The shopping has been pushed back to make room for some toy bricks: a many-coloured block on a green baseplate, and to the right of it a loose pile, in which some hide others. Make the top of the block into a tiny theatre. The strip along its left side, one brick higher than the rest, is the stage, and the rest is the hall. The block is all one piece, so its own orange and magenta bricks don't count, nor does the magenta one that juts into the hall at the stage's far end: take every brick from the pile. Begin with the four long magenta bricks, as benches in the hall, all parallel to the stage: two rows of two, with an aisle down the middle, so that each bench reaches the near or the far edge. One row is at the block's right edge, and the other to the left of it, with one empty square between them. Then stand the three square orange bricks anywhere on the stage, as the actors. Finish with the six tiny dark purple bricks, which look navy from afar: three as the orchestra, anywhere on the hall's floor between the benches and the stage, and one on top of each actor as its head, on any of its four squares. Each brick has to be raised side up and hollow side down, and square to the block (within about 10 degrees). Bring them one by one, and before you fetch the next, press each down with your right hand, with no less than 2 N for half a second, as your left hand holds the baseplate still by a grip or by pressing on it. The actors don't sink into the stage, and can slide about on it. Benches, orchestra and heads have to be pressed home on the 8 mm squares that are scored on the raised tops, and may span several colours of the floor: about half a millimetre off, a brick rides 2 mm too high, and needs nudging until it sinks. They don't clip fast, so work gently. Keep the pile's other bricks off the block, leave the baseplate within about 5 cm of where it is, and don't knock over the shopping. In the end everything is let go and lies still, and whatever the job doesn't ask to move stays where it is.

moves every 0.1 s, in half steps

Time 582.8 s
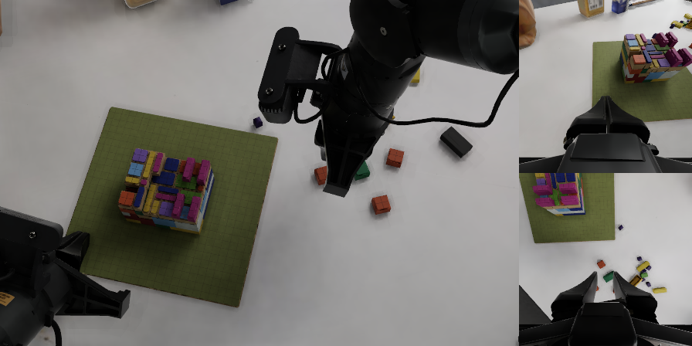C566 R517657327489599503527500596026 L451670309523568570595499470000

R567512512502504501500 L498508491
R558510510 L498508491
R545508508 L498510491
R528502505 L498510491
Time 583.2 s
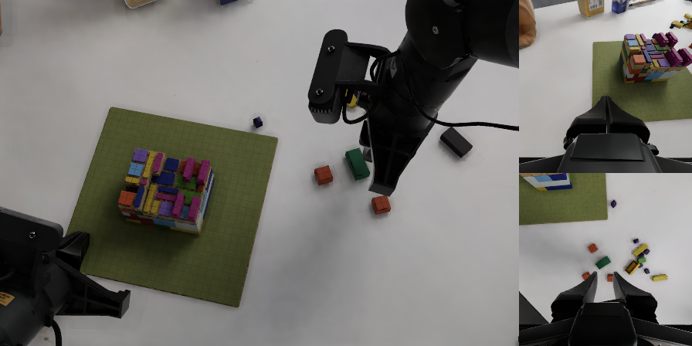C566 R527660329489599503528500596026 L451670309523568570595499470000

R519504505 L498508493
R515506504503502503500 L498508493
R515506504 L496510493
R513506504 L496510493
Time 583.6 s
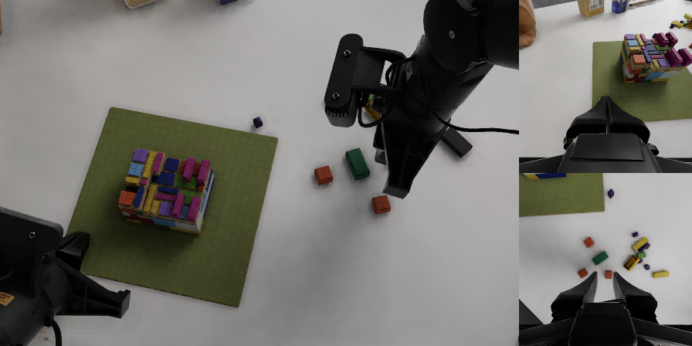C566 R530662329489599504529500596026 L451670309523568570595499470000

R512504503 L498508493
R510506503 L498508491
R510506501 L498510491
R510506503 L498510491
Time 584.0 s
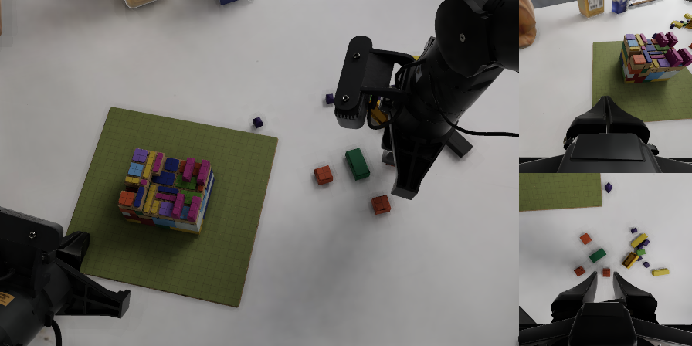C566 R532663329488599505529499596026 L451670309523568570595499470000

R506504502 L498508491
L498508493
L498510493
L498510493
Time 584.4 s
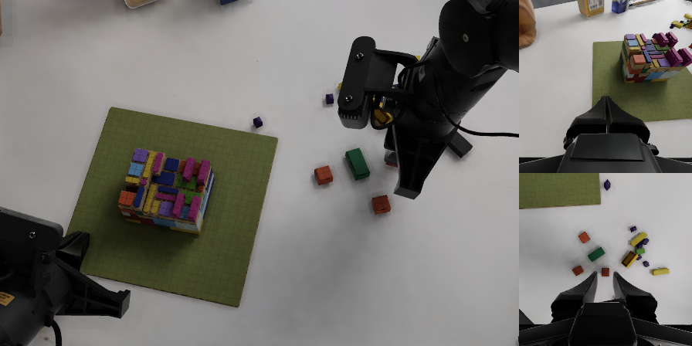C566 R532664330488599505529499596026 L451670309523568570595499470000

L498510491
L498508493
L496508493
L496510493
L498510493
L498508491
L498508491
L498510493
L498510491
R500510500501502498500 L498510493
R499518502 L498508493
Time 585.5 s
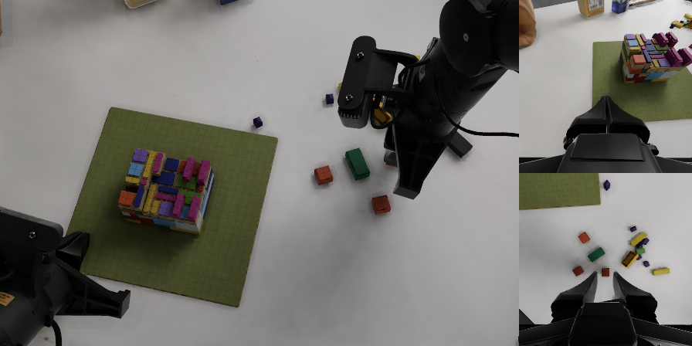C566 R532664330488599505529499596026 L451670309523568570595499470000

R499524502 L496508493
R499520502 L498510493
R499518502 L498510491
R498518501 L498508491
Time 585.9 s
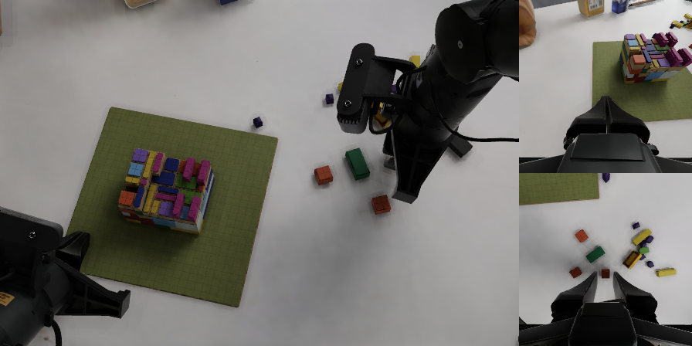C566 R533667330489599504530500595026 L451670309523568570595499470000

R498520501 L498508493
R496520501 L498510493
R496516501 L498510491
R496510501 L498508493
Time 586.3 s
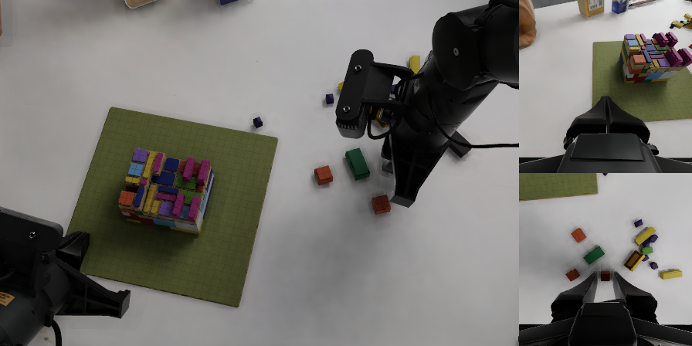C566 R533670330489599504531500595026 L451670309523568570595499470000

R498506501 L496508493
L496510493
L498510493
L498508491
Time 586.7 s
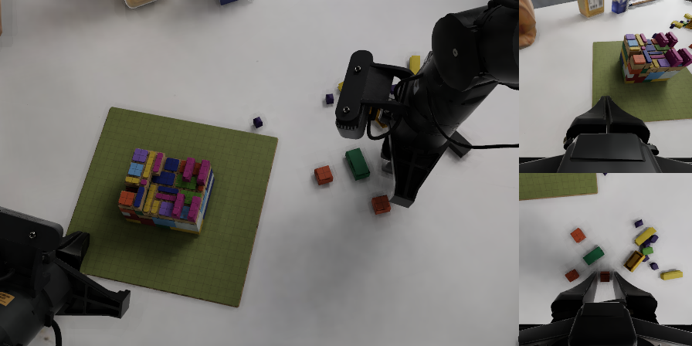C566 R533670330489599504530499595026 L451670309523568570595499470000

L498508491
R498502499500498500480 L498510491
R498500499500498500480 L498510493
R498500499500500500490 L498508493
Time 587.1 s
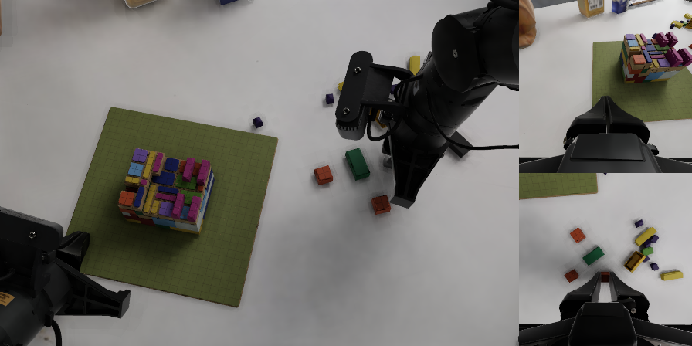C566 R533670330489599504530499595014 L451670309523568570595499470000

R500500500500500500493 L496508493
R500500500500500500493 L498510491
R500500500500500500493 L498510491
L498508491
L496510493
L496510493
L498508493
L498508491
L498510491
L498510491
L498510491
L498510493
L496508493
L496508493
L498510491
L498510491
R500490500 L498510491
R501478498 L498508493
R470456496499498502490 L498508491
R438436498499494504490 L498510493
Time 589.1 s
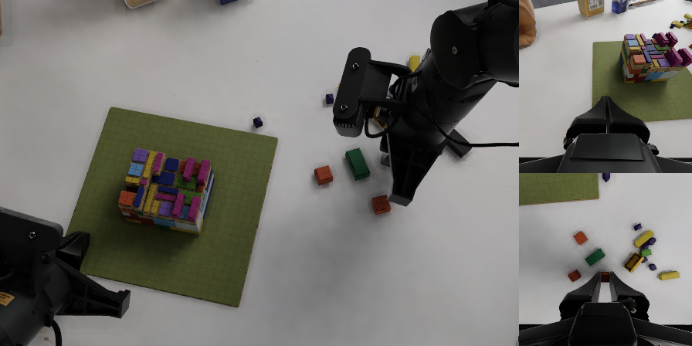C566 R530668330488599504530500595014 L451670309523568570595499470000

R418438498499494504490 L498510493
R416446498 L498508493
R418456496 L498510491
R445472495498498499490 L498510493
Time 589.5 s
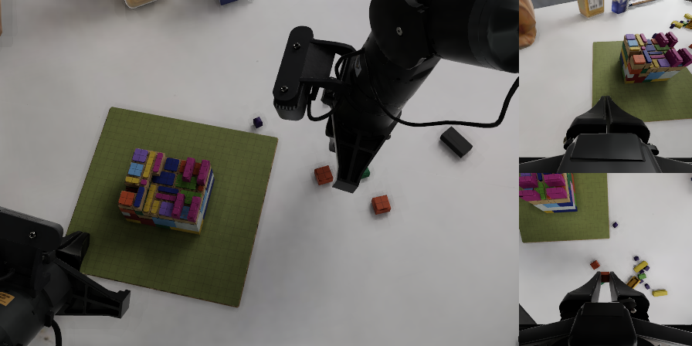C566 R517660330485599504528500596014 L451670309523568570595499470000

R445478495 L496508493
R437478495 L496508493
R422472497498498499490 L498510493
R440478498 L498510491
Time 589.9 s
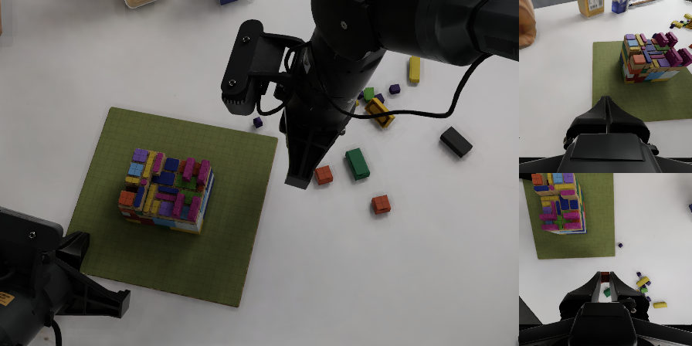C566 R506657329485599503527501596014 L451670309523568570595499470000

R442480499 L498508491
R437480497501498498490 L498508491
R422478497500498500490 L498510493
R441482496 L498510493
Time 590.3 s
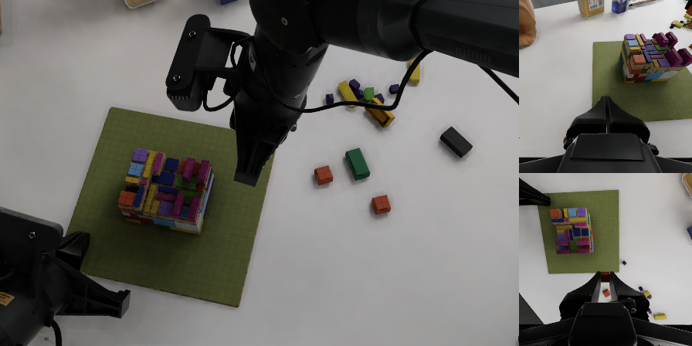C566 R494654329484599502526502597014 L451670309523568570595499470000

R440484498 L498508493
R435484497501498498490 L498508491
R421482499500498500490 L498510493
R441484496 L496510493
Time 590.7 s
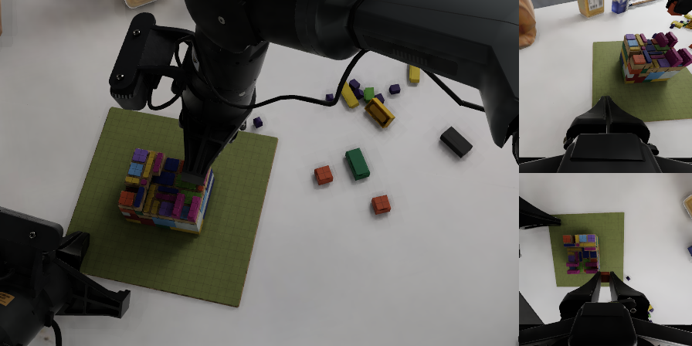C566 R482653328483599501525503597014 L451670309523568570595499470000

R447488498 L496508493
R451490499501498498490 L498508493
R448492500 L498510491
R455492498500496500490 L498510491
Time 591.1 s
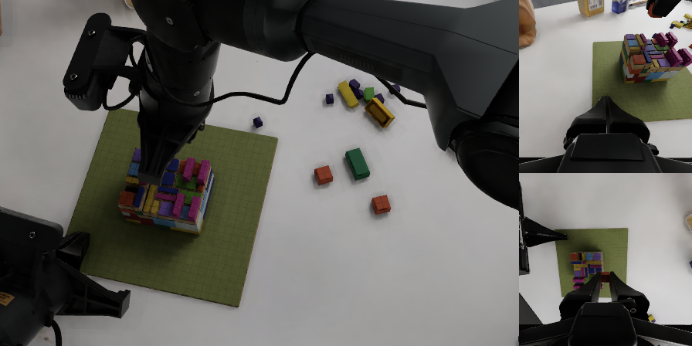C566 R474653328483599501524503597014 L451670309523568570595499470000

R473492499 L498508491
R482496499 L498508491
R482500499 L498510491
R482502499 L496510493
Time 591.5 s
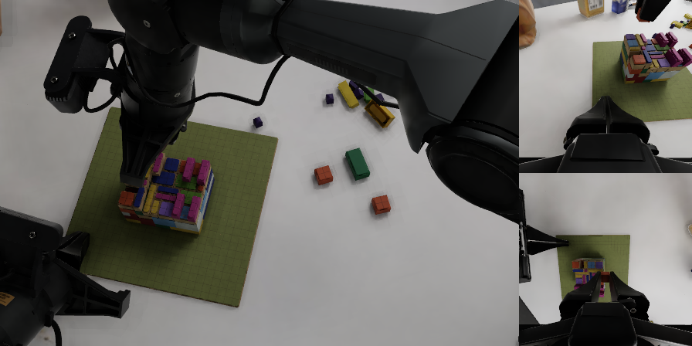C566 R470654328483599500523504597014 L451670309523568570595499470000

R482502497 L496508493
R484500498 L498510491
R488496499 L498510491
R492496498 L498508491
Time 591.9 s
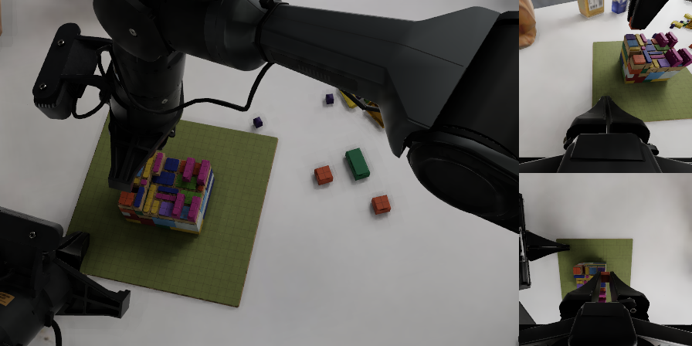C566 R468655328483599500523504597014 L451670309523568570595499470000

R494496498 L498508493
R495498496 L498510493
R495498496 L498510493
R496494499 L496510493
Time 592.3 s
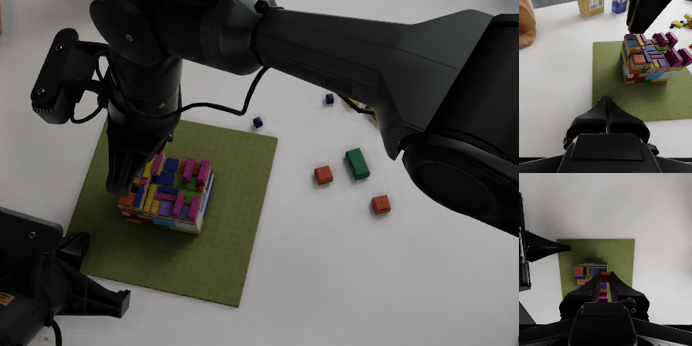C566 R467656327484599499523504597014 L451670309523568570595499470000

R496492499 L498510493
R498492501 L498508493
R498492501 L498508491
R498492501 L498510491
R497492503 L498510491
R497492503 L498508493
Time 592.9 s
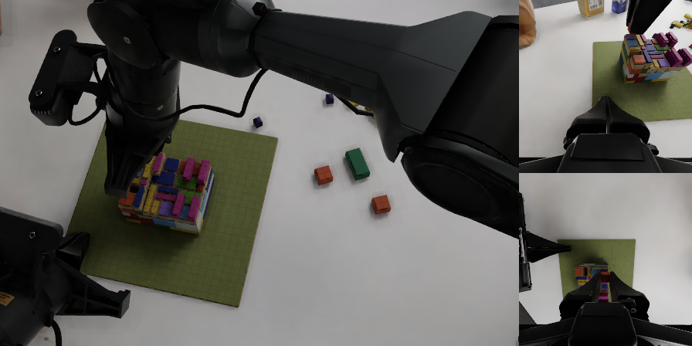C566 R467656327484599500523504597014 L451670309523568570595499470000

R499494502 L496508493
L496510493
L498510493
L498510491
L498508491
L498508491
R501504498 L498510491
R499510498499500502490 L498510493
R499514498 L496508493
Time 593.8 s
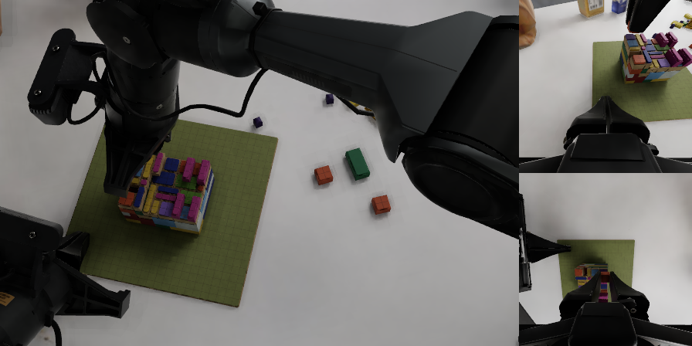C566 R467656327484599500523503597014 L451670309523568570595499470000

R497516497 L496508493
R496510499 L498510493
R496506501 L498510491
R496504501 L498508491
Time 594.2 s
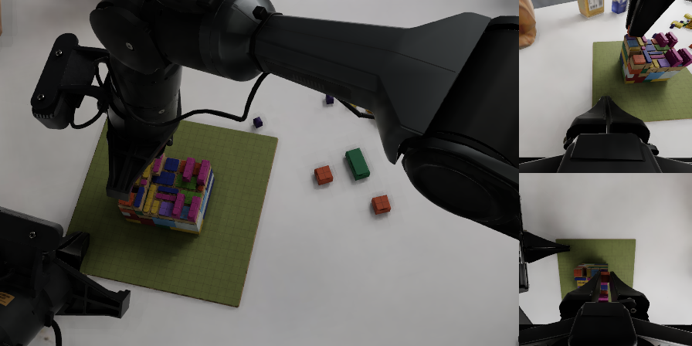C566 R467657327484599501523503597014 L451670309523568570595499470000

R496504501 L498508491
R496504501 L498510491
R498504501 L498510491
R498504499 L498508493
R501504498 L496508493
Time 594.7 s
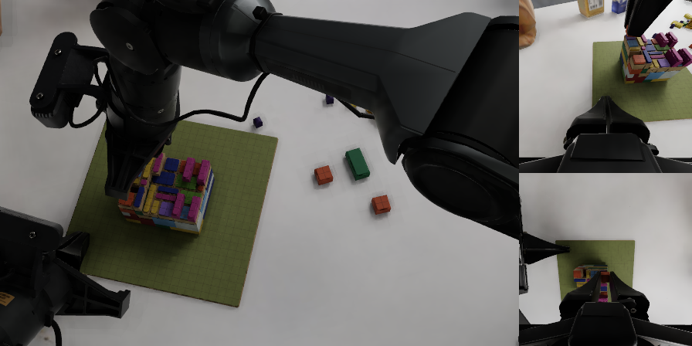C566 R466657327483598501523503597014 L451670309523568570595499470000

R501504498 L496510493
L498510493
L498508491
L498508491
L498510491
L498510491
L496510493
R501502498 L496508493
R499502498 L498508493
R497502497 L498510491
R494502498 L498510491
R495502496 L498510493
R493502494 L498508493
R496502493 L498508493
R494502492 L498510491
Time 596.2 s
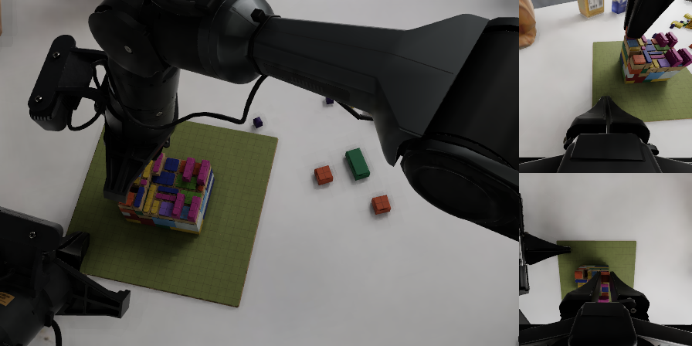C566 R466657326483598501522503597014 L451670309523568570595499470000

R493502494 L498510491
R495500496 L498508493
R495500496 L496510493
R495500496 L496510493
R495500496 L498510491
R495500496 L498508491
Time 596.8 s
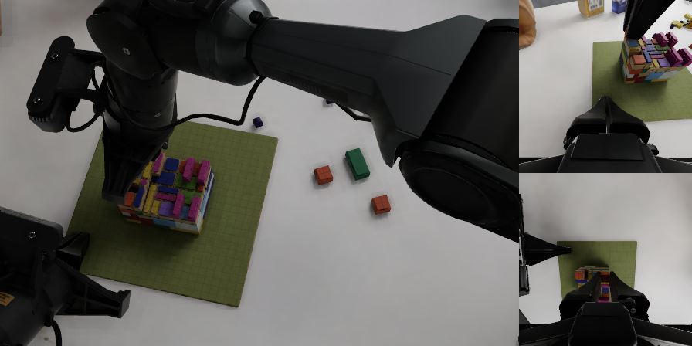C566 R466657326483598501523503597014 L451670309523568570595499470000

R497500497 L498510491
R497500497 L498510493
R497500497 L498510491
R497500497 L496508493
R497500497 L496508493
L498510493
L498510491
L498508491
L498508493
R501500502 L498510493
R505498505 L498510491
R505498505 L498508491
R505498505 L498510493
R505498505 L496510493
R505498505 L496508493
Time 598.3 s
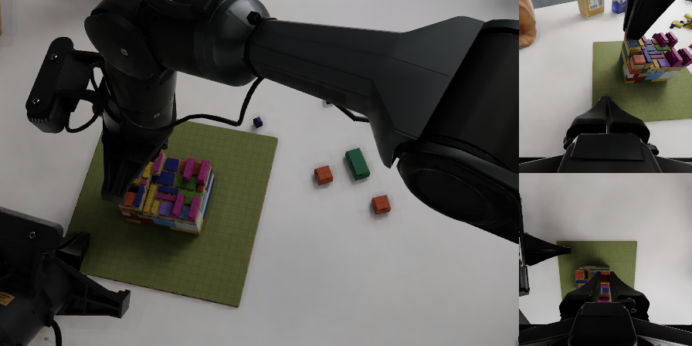C566 R466657326483599501523503597014 L451670309523568570595499470000

R503498505500500500514 L498508491
R503498505500500500514 L498510491
R503498505500500500511 L498510491
R504498507 L498508493
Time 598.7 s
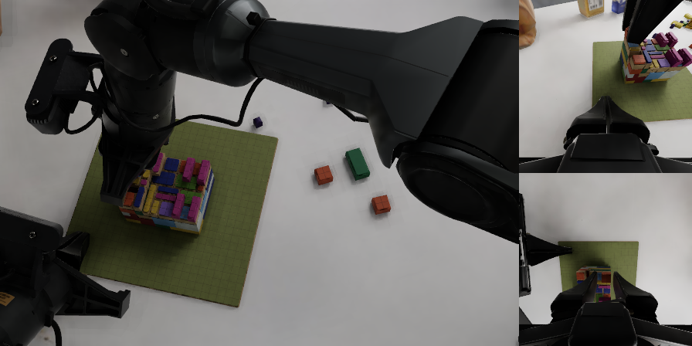C566 R465658326483598500523504597027 L451670309523568570595499470000

R504498507 L498508493
R505498505 L498510491
R503498505 L498508491
R503492503 L498510493
R503484503 L496510493
R502478501 L496508493
R502472501 L498508493
R504476501 L498510491
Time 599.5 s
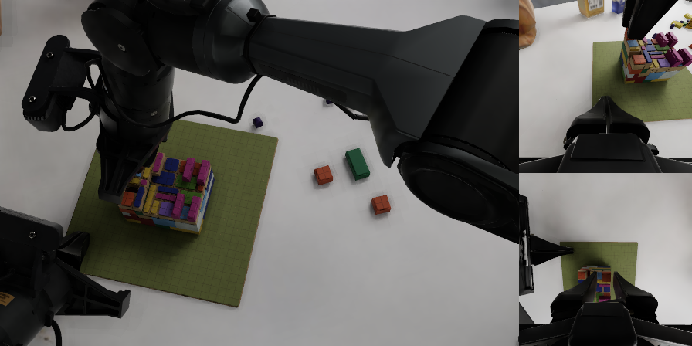C566 R465656326483598500522504597027 L451670309523568570595499470000

R504482501 L498510491
R504490501 L498508491
R504492501 L498508491
R504492501 L498510493
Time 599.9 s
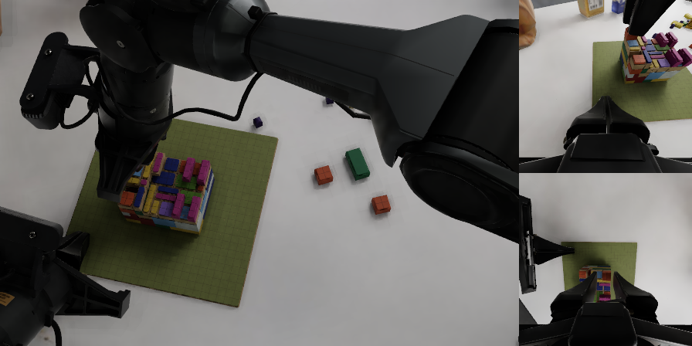C566 R465655326483598500522504598027 L451670309523568570595499470000

R504492501 L496510493
R501494502 L496508493
L498508493
L498510491
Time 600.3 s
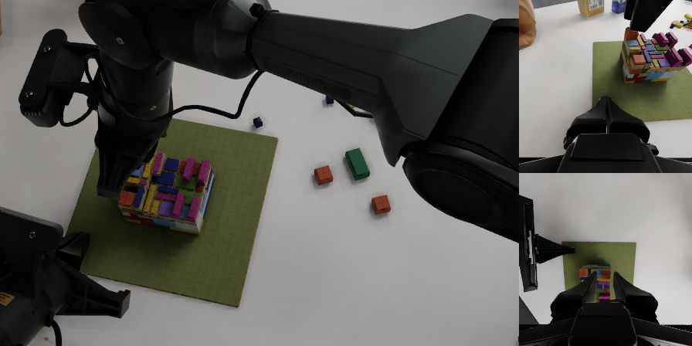C566 R465654326483599500522503598027 L451670309523568570595499470000

L498510491
L498508491
L498510491
L498510491
R504500501500500500472 L498508493
R508500502500500500472 L496510493
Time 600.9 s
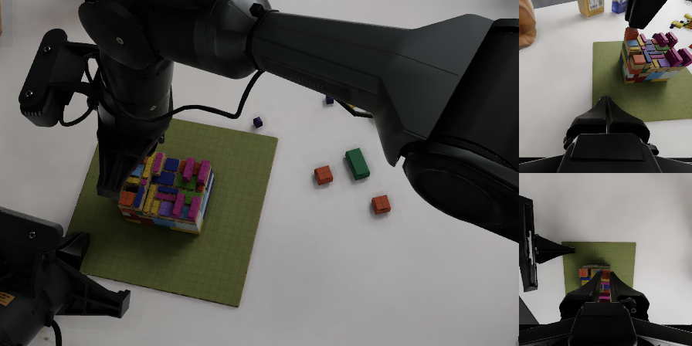C566 R465654326483599500522503598014 L451670309523568570595499470000

R510500503500500500486 L498510493
R514502502 L498508491
R510504501 L498508491
R506504502 L498510493
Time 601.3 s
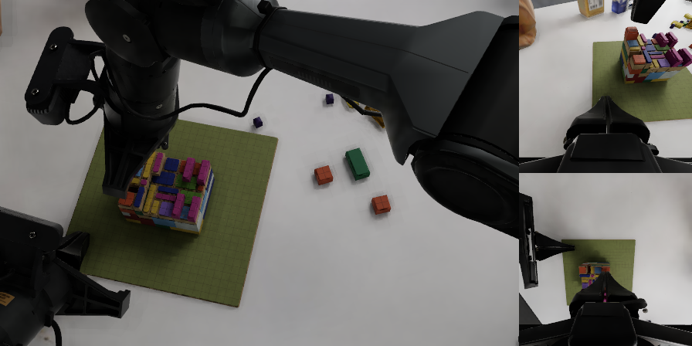C566 R467653326483599500522504597000 L451670309523568570595499470000

R501508502 L498510493
R501514502 L498508493
R501516502 L498508493
R501518502 L496510493
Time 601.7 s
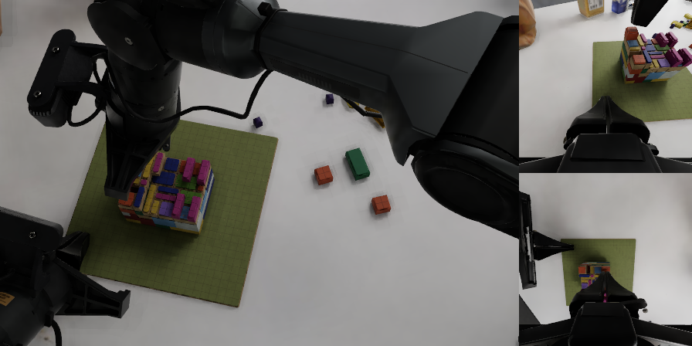C566 R467654326483599500523504597000 L451670309523568570595499470000

R499518502 L496510493
R499520502 L498510491
R499522502 L498508491
R500524500 L498508491
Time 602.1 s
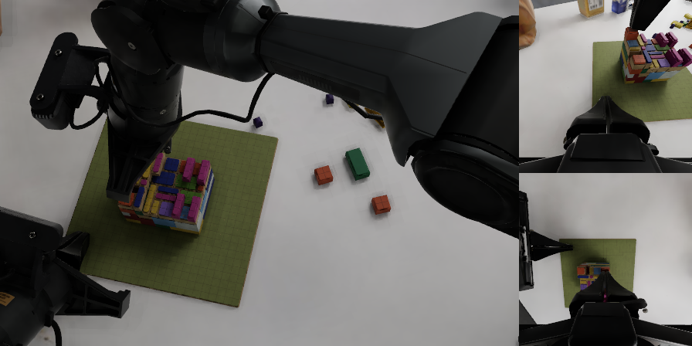C566 R467655326483598501523503597000 L451670309523568570595499470000

R500520500 L498508493
R500518500 L498510493
R500518500 L498508493
R502518501 L496508493
R500518500 L496510493
R502516501 L498510491
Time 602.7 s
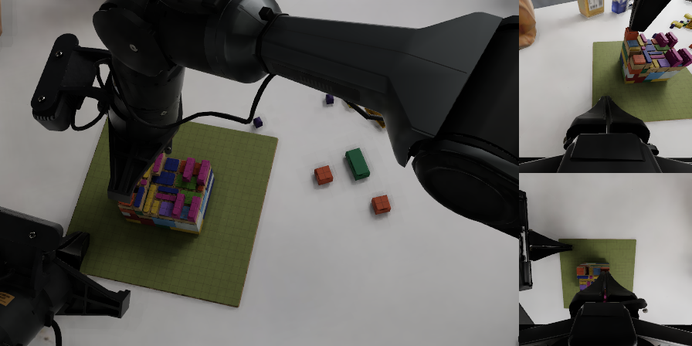C566 R467656326482598501522503598000 L451670309523568570595499470000

R502516501 L498508491
R502514501 L498510491
R502514501 L498510493
R502514501 L498508491
R502514501 L498508493
R502514501 L496510493
R502514501 L496510493
R502514501 L498510491
R502514501 L498508491
R502514501 L498508491
R502514501 L498510491
R504492501 L498510491
R506470502 L496510493
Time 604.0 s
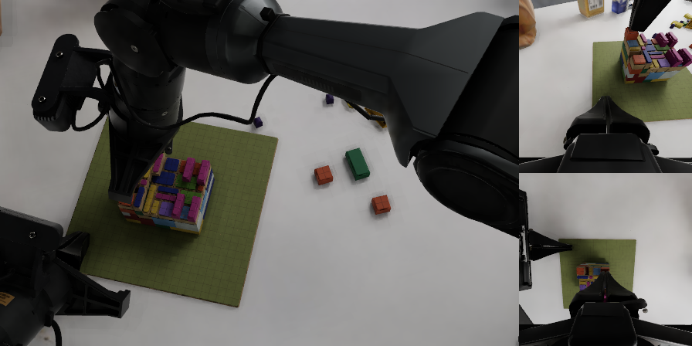C566 R467656326482598501522503598000 L451670309523568570595499470000

R506474502 L496508493
R504476501 L498510491
R528468495499488496500 L498510491
R555458490500478492500 L498508491
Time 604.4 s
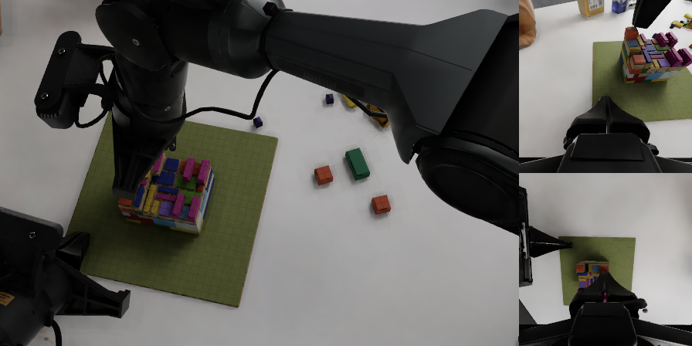C566 R469655326484599501519503598000 L451670309523568570595499470000

R550462491502480494500 L496508493
R563470488502482494527 L498510491
R573480485501482496527 L498510491
R575484485501484498518 L498508491
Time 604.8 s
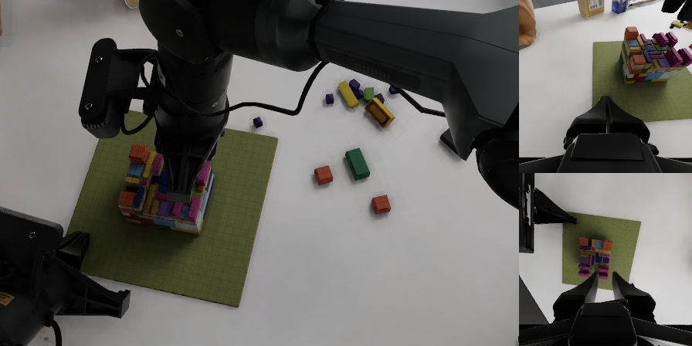C566 R481652324488599498509503600025 L451670309523568570595499470000

R575488490502484499500 L496510493
R577490490504486499500 L496510493
R574492489504486501500 L498508491
R575494490504486501500 L498508491
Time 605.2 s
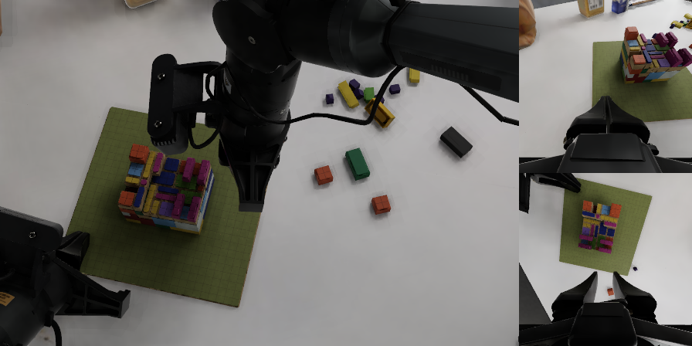C566 R495653322490600498501502600025 L451670309523568570595499470000

R577498490504486501500 L498510491
R574500489502486501500 L498510493
R574502489502486499500 L498510491
R574504487502486499500 L498508493
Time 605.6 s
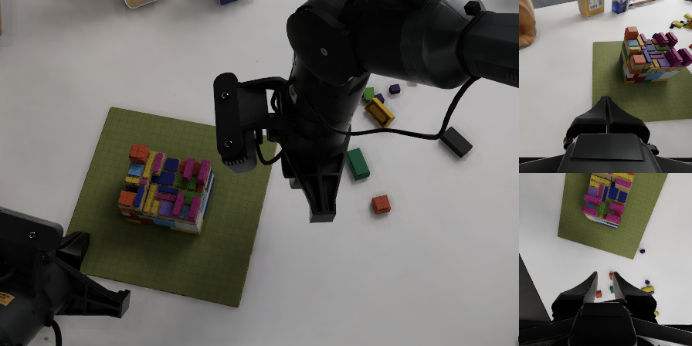C566 R506655320492600498494502600025 L451670309523568570595499470000

R572506489504486499500 L498508493
R569510490504486499500 L496510493
R562510492504486499500 L496510493
R554508494504486499500 L498508493
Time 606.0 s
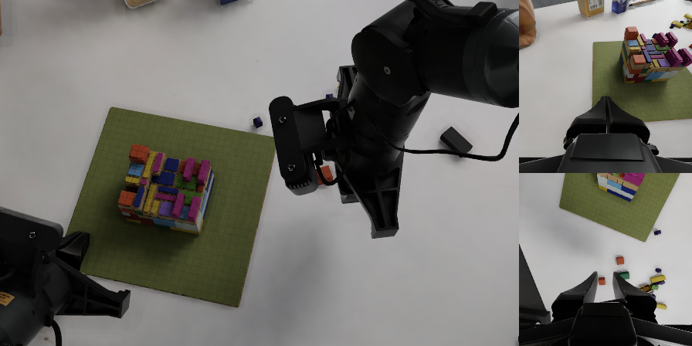C566 R519659317494600497487502599025 L451670309523568570595499470000

R542504497504488499500 L498508491
R527498499504492501500 L498510491
R518500501504494501500 L498510491
R516504500502494501500 L498508491
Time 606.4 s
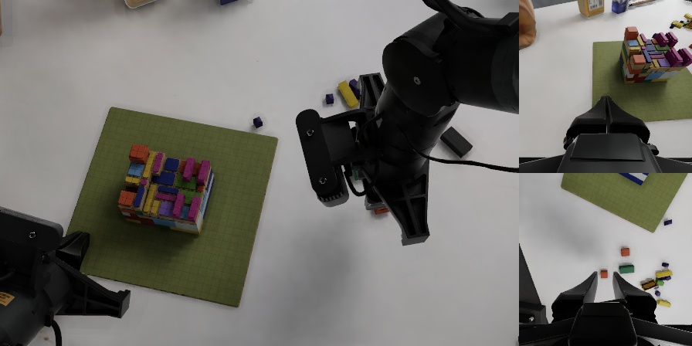C566 R525661316494600498482501598025 L451670309523568570595499470000

R515504500502494501500 L498508493
R512504501502494499500 L496510493
R510504501 L496510493
R512504501 L498508491
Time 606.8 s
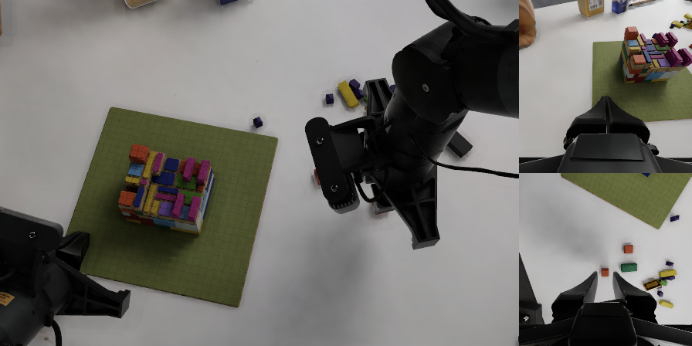C566 R527663316494600499480500598025 L451670309523568570595499470000

R515506500502496501500 L498508491
R511502499 L498510491
R504498499 L498510491
R499494502 L498508491
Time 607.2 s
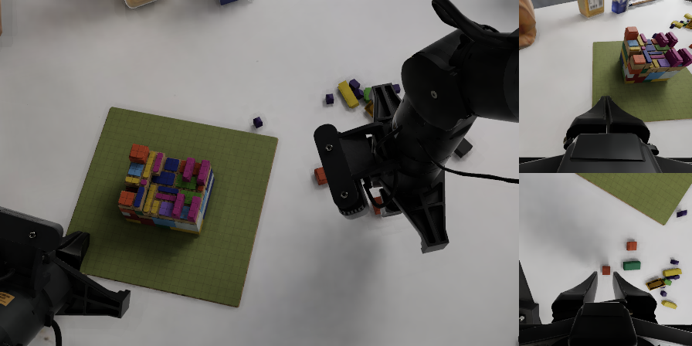C566 R529664316494600499478500598025 L451670309523568570595499470000

R499492502 L498508493
R499492502 L496510493
R499492502 L496510493
R500492500 L498510493
R498494501 L498508491
R498494501 L498508491
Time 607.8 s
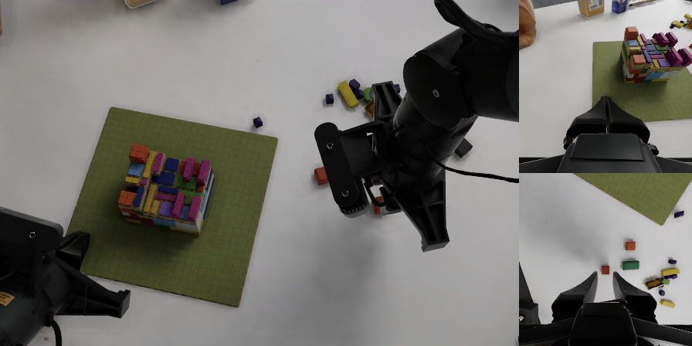C566 R529664316494600500478499598025 L451670309523568570595499470000

R498496501 L498510491
L498510491
L498508493
L496508493
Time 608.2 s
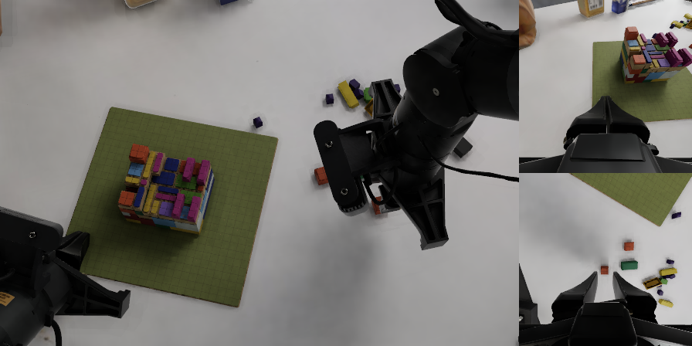C566 R528664317494600500478498598025 L451670309523568570595499470000

L496510493
R499512498 L498510493
R499522498499498498500 L498508491
R499526498 L498508491
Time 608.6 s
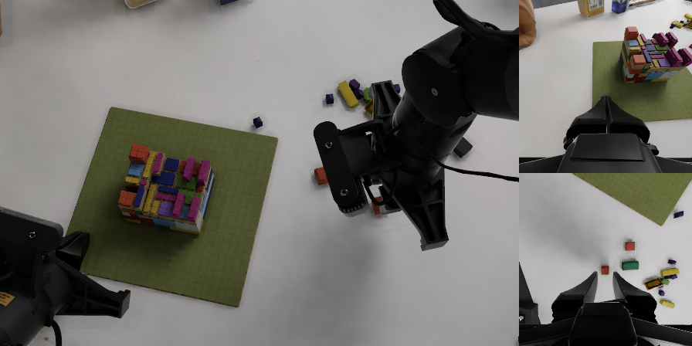C566 R528664317494600499478499598025 L451670309523568570595499470000

R499526496 L498510491
R499524496 L498510491
R502526494 L498510493
R502528494 L496508493
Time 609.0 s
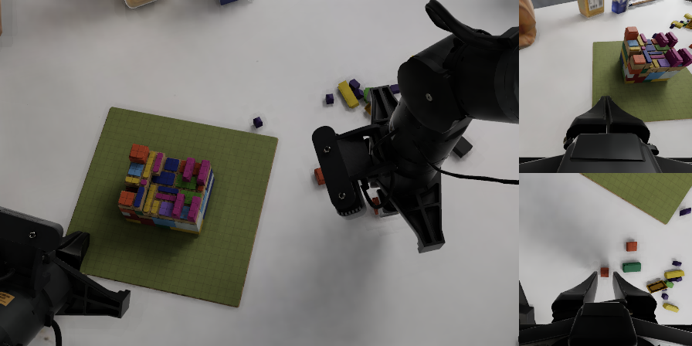C566 R529667317495600499478500598025 L451670309523568570595499470000

R502528494 L496508493
R500524494 L498510491
R500518494 L498510491
R500514494 L498508491
